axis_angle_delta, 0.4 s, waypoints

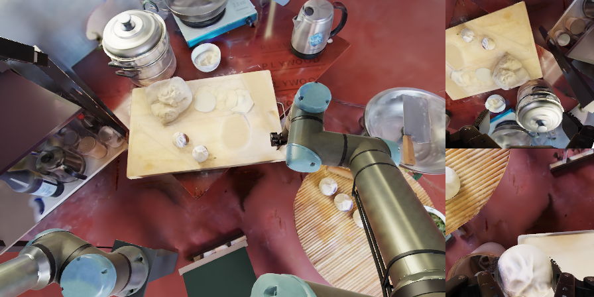R 512 -153 72, 1 6 -100, -23 97 6, 61. L 410 390 540, 47 1 -88, 0 100 2, 87. Camera 181 -90 852, 34 19 -92, 22 -97 -12

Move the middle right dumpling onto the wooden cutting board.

right position: 0.5 6.8 0.3; rotation: 0.00 0.00 1.00 7.8; gripper: 6.0
left position: 0.0 0.0 0.0; gripper: 8.7
